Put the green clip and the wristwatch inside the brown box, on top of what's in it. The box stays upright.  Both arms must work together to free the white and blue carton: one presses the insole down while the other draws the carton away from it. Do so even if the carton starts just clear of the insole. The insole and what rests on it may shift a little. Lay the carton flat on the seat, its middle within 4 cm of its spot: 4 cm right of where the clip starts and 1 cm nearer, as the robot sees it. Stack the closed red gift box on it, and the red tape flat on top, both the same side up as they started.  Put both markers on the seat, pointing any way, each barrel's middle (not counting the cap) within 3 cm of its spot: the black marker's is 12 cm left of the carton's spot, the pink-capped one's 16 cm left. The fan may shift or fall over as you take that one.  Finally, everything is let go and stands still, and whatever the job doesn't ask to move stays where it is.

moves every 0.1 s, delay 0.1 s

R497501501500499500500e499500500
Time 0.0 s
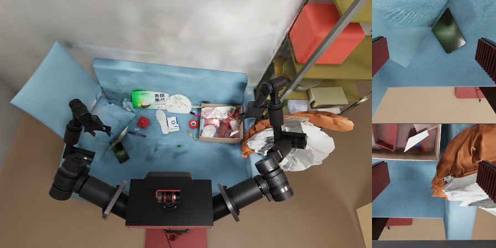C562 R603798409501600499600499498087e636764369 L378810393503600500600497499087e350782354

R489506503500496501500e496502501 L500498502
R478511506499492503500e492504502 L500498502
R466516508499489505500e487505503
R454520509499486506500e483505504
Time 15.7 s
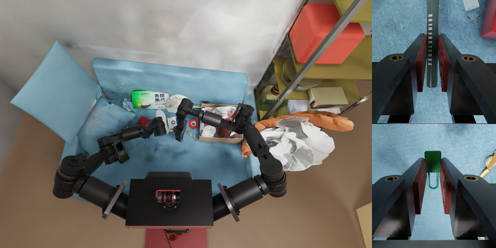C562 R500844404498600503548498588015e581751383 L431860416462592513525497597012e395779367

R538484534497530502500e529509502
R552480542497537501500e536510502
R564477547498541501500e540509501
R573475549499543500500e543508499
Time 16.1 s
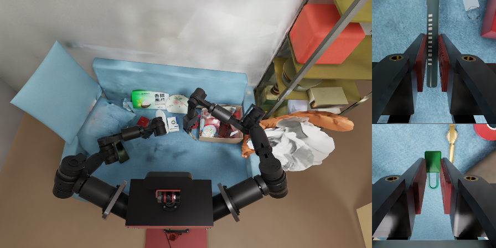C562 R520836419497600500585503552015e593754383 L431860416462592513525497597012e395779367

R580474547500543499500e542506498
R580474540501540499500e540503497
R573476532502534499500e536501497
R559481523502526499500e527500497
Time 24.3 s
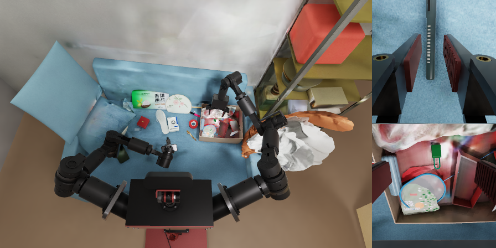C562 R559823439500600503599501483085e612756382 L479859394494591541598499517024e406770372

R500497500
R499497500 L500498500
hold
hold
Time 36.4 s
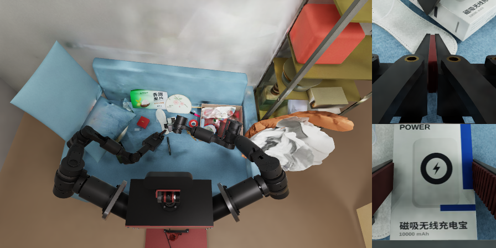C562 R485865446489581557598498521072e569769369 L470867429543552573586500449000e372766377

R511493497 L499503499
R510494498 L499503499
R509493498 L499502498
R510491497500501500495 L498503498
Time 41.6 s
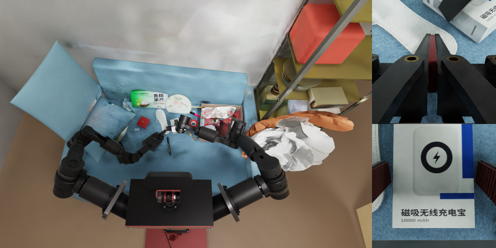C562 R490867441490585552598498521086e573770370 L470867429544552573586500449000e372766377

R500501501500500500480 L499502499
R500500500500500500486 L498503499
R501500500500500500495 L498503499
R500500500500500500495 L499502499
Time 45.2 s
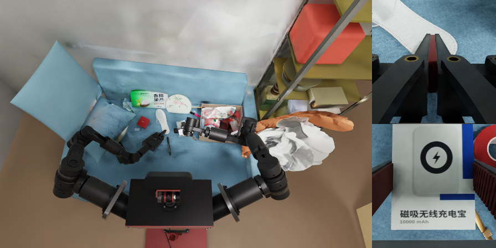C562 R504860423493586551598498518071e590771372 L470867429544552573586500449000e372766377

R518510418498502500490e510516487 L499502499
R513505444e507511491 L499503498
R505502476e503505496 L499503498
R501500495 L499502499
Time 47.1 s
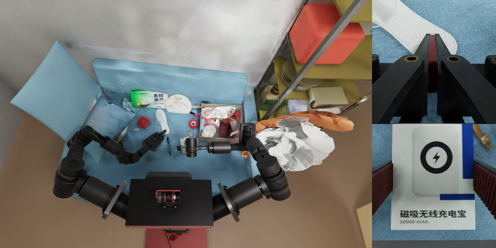C562 R509864400493586550599498516071e593777368 L470867428543553573586500449000e371765377

R500512498 L499495500
R500512499 L500493501
R500509499 L500492501
R500506499 L500491501
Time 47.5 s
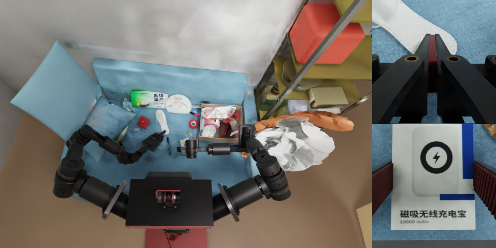C562 R509869399493586550599498516071e593778366 L469865427543554572586500449000e370764377

R499503499500501500515 L500494501
R500502499500501500515 L500498501
R500500500500500500513
R500500500500500500505
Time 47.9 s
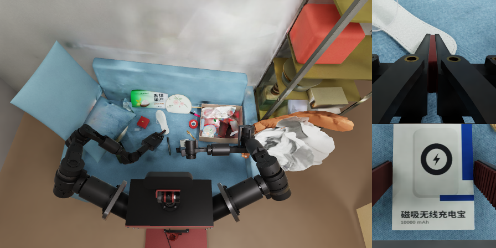C562 R509869399493586550599498516085e593779366 L469864427543554572586500449000e370763378

hold
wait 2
R500495498 L498495497501500500540
R501490494 L497491493500500500540
R501489494 L496491492500500500540
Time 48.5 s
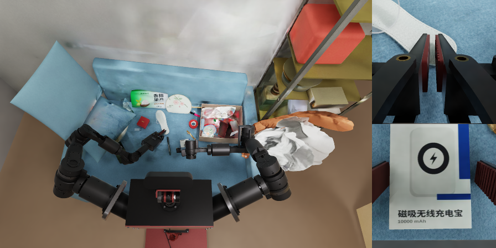C562 R509868398494587550599498515085e593778366 L469862426543553573586500449026e369763378

R500489495 L499489496500500500540
R500490496 L501487499500500500540
R500490496 L502485500500499499536
R501490496 L501485500500499499520
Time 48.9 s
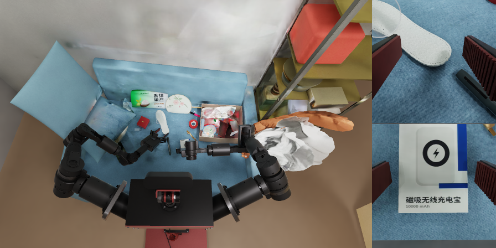C562 R509864396494587550599498516085e593778367 L469857425543553573586500449078e368761379

R500489498500500500460 L502486500500500500507
R500487499500500500460 L502485502
R500487499500500500460 L503485502
R500490500500500500481 L502489501
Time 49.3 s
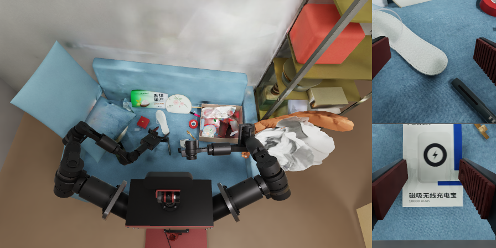C562 R509859395494587550599498516036e593777368 L470852425543553573586500449085e367759380

R499496500 L500495500
R499499500500500500505
hold
hold
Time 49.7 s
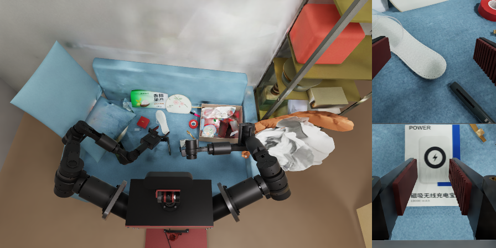C562 R509858395494587550599498515035e592776368 L470850425543553573586500449085e366758380

hold
R500500502e501500500
R500499506500499499500e500500500
R500499511499498497500e498501499
R499498516499498496500e496501499
R499498521498497495500e494501499
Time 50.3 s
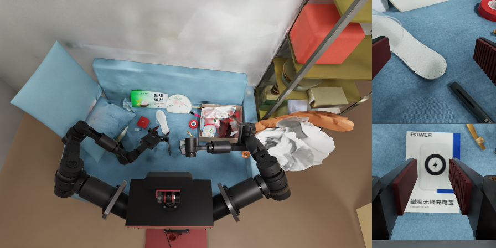C562 R509857399496587549598494519035e592776368 L470850425543553573586500449085e366758380

R500498524497496494500e494502498
R501498526497496494500e493502498
R502499526496495494500e492502498
R504500525494495494500e491502498
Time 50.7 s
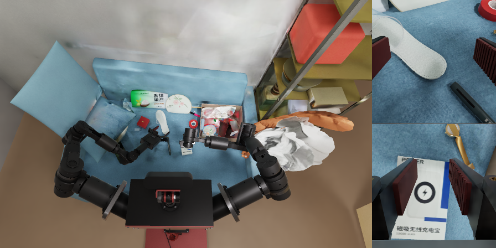C562 R510856410501589545595485528035e589777368 L470850425543553573586500449085e366758380

R505500525493495494500e490502498
R505501523492494494500e489501498
R506502520491493495500e490501498
R507503517490493497500e491501498
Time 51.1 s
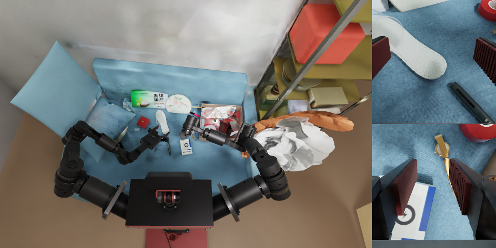C562 R512857419504594535589480541035e585777367 L470850425543553573586500449085e366758380

R507504514490493498500e492501498
R506505511490492499500e492501499
R505505508490492500500e492500499
R505506506491493501500e493500499
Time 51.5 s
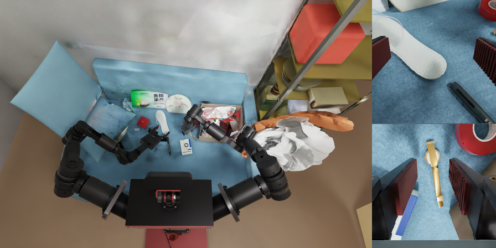C562 R515858424503598522582485556035e582778367 L470850425543553573586500449085e366758380

R503506503492494501500e493500499
R502505501493495502500e494500499
R501503500494495502500e495500500
R501502500495497502500e496499500
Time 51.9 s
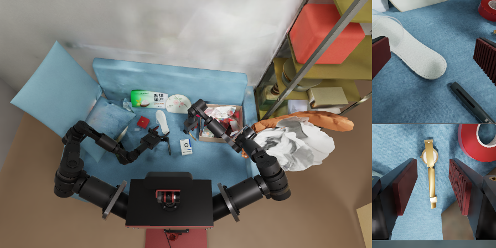C562 R516860425499599512576493564035e580778366 L470850425543553573586500449085e366758380

R501502500497499501500e497500500
Re499500500
hold
hold
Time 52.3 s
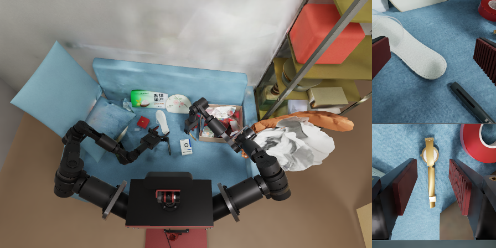C562 R516861425498600509576495565035e579778366 L470850425543553573586500449085e367758380

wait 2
L500498506500498499500e501500500
L499491521501493497500e504502500
L496481541501486495500e508504500
L492474557500479492500e512505500
L483470565499473489500e516507500
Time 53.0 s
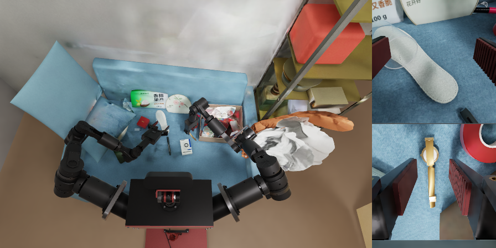C562 R516861425498600509576495565035e579778366 L467844441532550580594494466085e369759380

L473472564497468488500e518510499
L463480556493464486500e521512497
L457493541488462485500e521512497
L453508522484461484500e521513496
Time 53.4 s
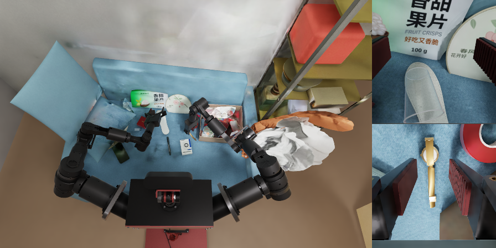C562 R516861425498600509576495565035e579778366 L452835465499555583595475517085e377763379

L456522501481462484500e520513495
L464533481478465485500e519513494
L474539466476469486500e517512494
L486539456476474487500e515511494
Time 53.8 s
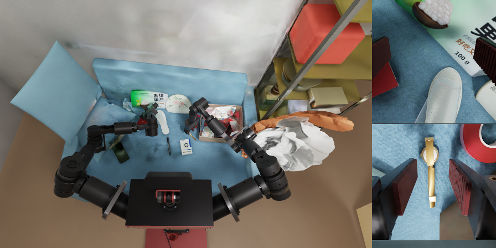C562 R516861425498600509576495565035e579778366 L436847459476580556567472569085e384767377

L495533455479479489500e512510494
L500525461483485492500e509508495
L502515475490491495500e505505497
L502506490496497498500e502502499
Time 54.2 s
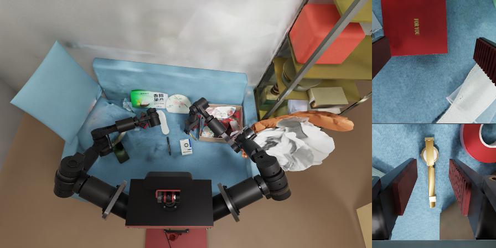C562 R516861425498600509576495565035e579778366 L435857444476593529546484588085e388770375

L500501498
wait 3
L499501499
L497502499
L496502499
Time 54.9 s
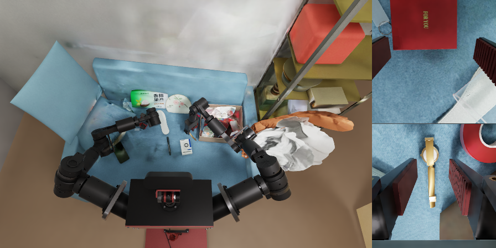C562 R516861425498600509576495565035e579778366 L434858443477593528546485588085e388771375

L497502500
L498502500
L497502500
L497501500499499500500
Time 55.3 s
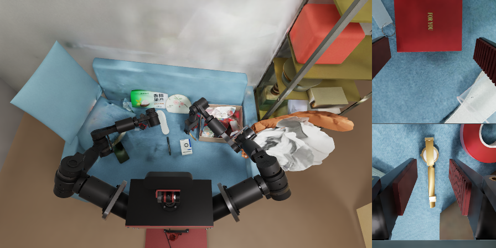C562 R516861425498600509576495565035e579778366 L433859443476593528545485588085e388771375

L498501500
L498501500
L498501500
L498501499
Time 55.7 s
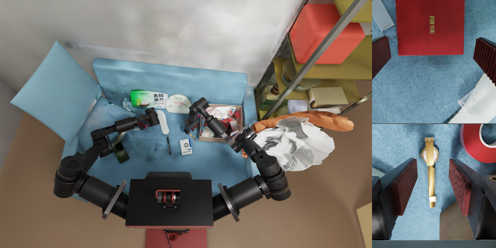C562 R516861425498600509576495565035e579778366 L432859443476593527545486588085e387771374

L498501500
L498501500
L498502500
L497502500
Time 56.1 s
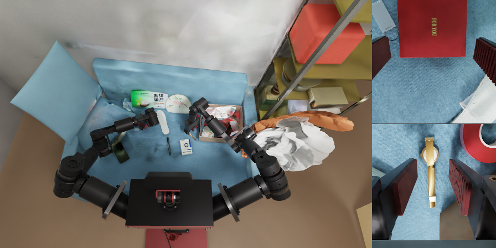C562 R516861425498600509576495565035e579778366 L431860443476593527545486588085e387771374

L498501500
hold
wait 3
R501505496500499501500 L498504501
R503509493500498501500 L497509503499501501500
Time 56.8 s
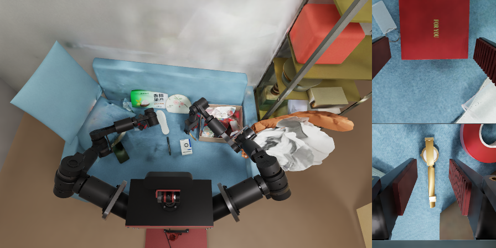C562 R516861424498600509575496566035e580778366 L431861443477593527545486588085e386772374

R506512491500498501500 L497511504
R504508495 L497508503
R502510498 L498507502
R500512500 L497508503
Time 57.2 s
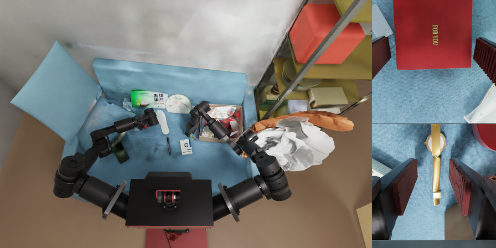C562 R517865422496600509574497567035e582781364 L429864445476593527545487588085e387772374

R500510500 L497508503
R501508501 L498506501
R500504500500500500473 L500503500500500501475
R500501500500500500473 L500501500501501500475
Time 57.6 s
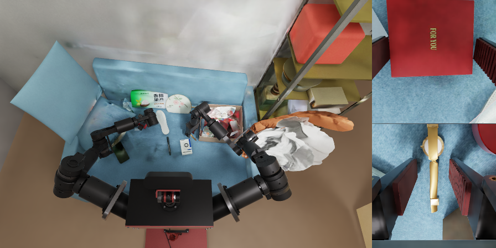C562 R518868423497600509574496567026e582781363 L428867445475593526545487588079e387772374

R500500500500500500482 L500500500500501500481
R500500500500500500494 L499501499500500500484
R499500500500500501492 L500500500500499500484
R500500500500500500492 L500500500500500500484
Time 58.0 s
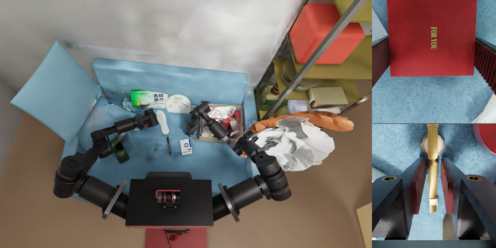C562 R518868423496600509574497567017e582781363 L429866445476593527546487588076e387772373

R500500500500500500492
R499494500 L500496499
R500488500 L501492499
R500485501 L501490500
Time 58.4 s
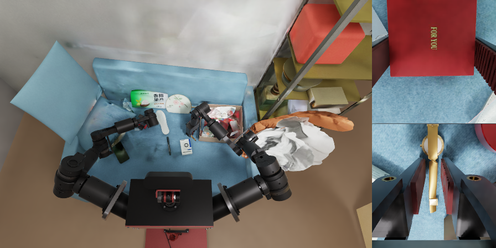C562 R517867421496600508574497567017e583781364 L429865445476593527546487588076e387772374

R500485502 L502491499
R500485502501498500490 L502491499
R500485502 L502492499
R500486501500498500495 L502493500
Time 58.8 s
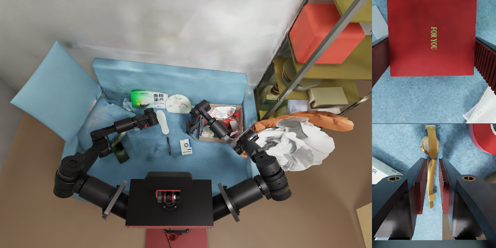C562 R517861422496600509573497568000e583780365 L430862445476593527546487588076e387772374

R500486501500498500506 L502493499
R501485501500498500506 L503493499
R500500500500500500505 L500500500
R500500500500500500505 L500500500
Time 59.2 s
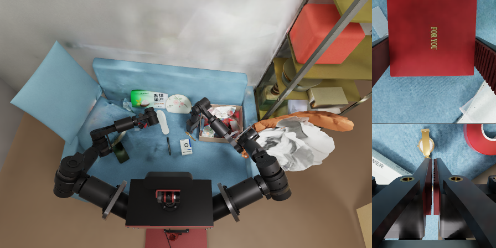C562 R517856423496599509571496570001e583779366 L431860444476593527546487588076e387771375

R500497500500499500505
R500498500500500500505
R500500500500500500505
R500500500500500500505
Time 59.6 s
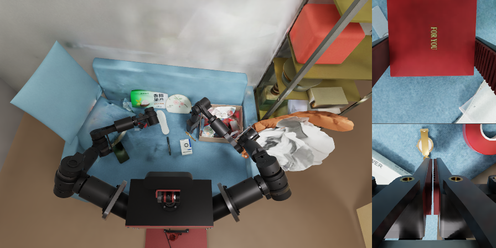C562 R518857422496600508571497570001e584779366 L431860444476593527546487588076e387771375

R499502499500499500528 L502495499
R498504498499499500528 L505491498
R499505498498499500520 L506490498
R499505499 L506491498
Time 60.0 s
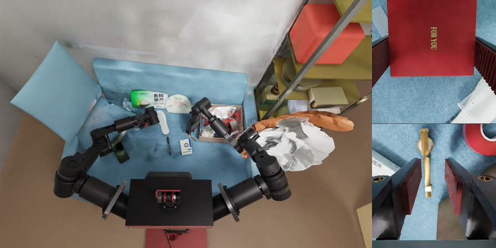C562 R518858422497600508570497571029e583779366 L431857444475593527546487588076e387770375

R498504499 L505492498
R499504498499499500500 L504492498
R499504499 L504493498
R499503499 L504494499
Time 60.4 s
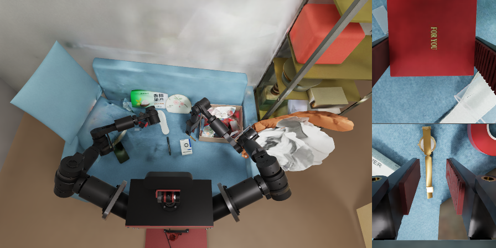C562 R517860421496600506570498571029e583779366 L433854443475593527546487588076e388769376

R499503499500499499500 L503495499
R500503499 L503495499
R499502499 L503496499
R499502499499500500500 L503496499
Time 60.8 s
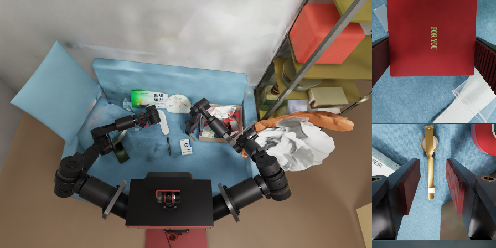C562 R517860421497600506569498572029e582778366 L434852443475593527546487588076e388769376

R500503499 L502496499
R500502500 L502496500
R499501500 L502497500
R500501500 L502497499
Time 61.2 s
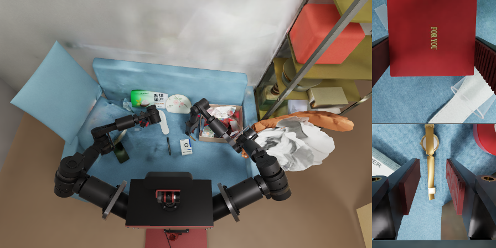C562 R517861421497600505569498572029e581778366 L435851443475593527546487588076e389768377

R500502499499499500500 L502498499
L502498499
L501498499
R499501500 L501498500
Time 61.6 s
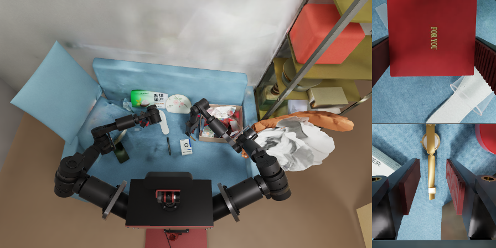C562 R517862421498600505569498573029e581778366 L435850442475593527546487588076e389768377

L501498500
R500501500 L502497500
R500501500 L501498499
R500502499 L502498499501499499490
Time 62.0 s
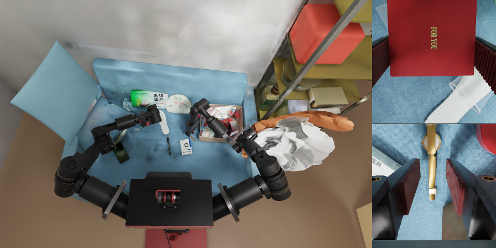C562 R517862421497600505569499573029e581778366 L436849442475593527546487588076e389768377

R500502499 L501498499
L501498500
R499501500 L500498500
hold
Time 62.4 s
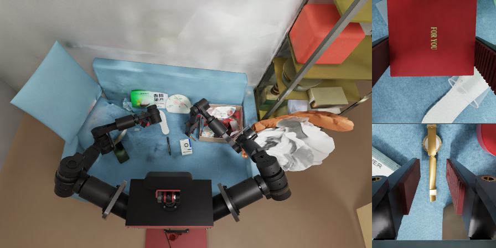C562 R516862421497600505569499573029e581778366 L437848441476593527545486588076e389768377

hold
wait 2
R500503500
R500505500499500499500
R500506500
